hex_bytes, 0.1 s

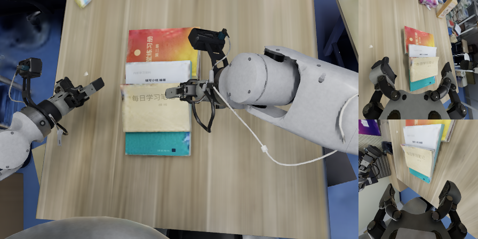R -132 650 213, -64 75 19, 77 63 9, 119. L -390 642 265, 43 54 73, 86 -48 -15, 119. Camera 851, -23 94 23, 97 24 0

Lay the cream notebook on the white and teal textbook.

done
